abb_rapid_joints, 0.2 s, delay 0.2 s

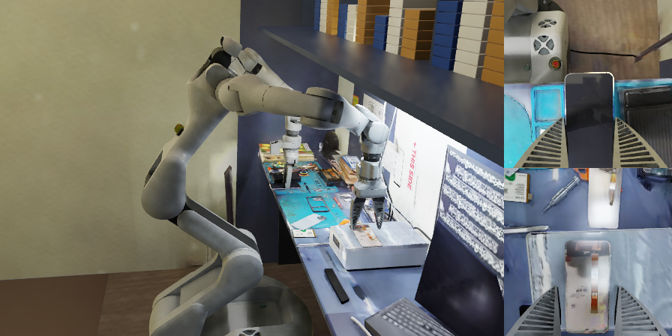R joints 53 -65 -119 -121 21 -53 59, 447 -270 124, 1 0 -100, 100 -2 1, 80. L joints -72 78 158 -110 53 -49 -34, 302 389 20, -8 0 -100, 5 100 0, 65. Base. Camera -119 -1677 867, 12 93 -34, 99 -12 0
T_ROB_R: MoveAbsJ [52.8,-65.0,-119.2,-121.4,20.7,-53.1,58.9], vmax, fine, tool0;
T_ROB_R: g_MoveTo 79.9;
T_ROB_L: MoveAbsJ [-71.7,78.4,158.5,-109.7,52.9,-49.1,-34.2], vmax, fine, tool0;
T_ROB_L: g_MoveTo 65.5;
Set_base [0.0,0.0,0.0];

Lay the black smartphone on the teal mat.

T_ROB_R: g_MoveTo 81.0;
T_ROB_L: MoveAbsJ [-75.0,80.1,159.2,-110.6,48.6,-50.4,-38.9], vmax, fine, tool0;
T_ROB_L: g_MoveTo 52.7;
Set_base [-0.3,0.1,0.0];
